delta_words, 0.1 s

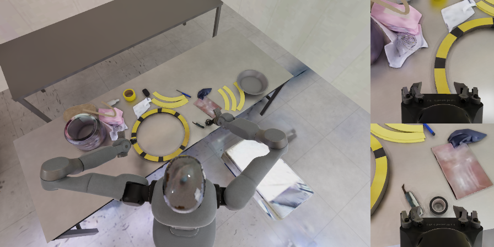R 185 1358 714, -23 87 45, 89 0 45, 71. L -402 1318 532, -11 87 48, 98 1 20, 71. Camera 1431, 0 89 45, 100 0 0

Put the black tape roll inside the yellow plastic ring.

R right 7 down 2 cw 1 open 1 L open 1
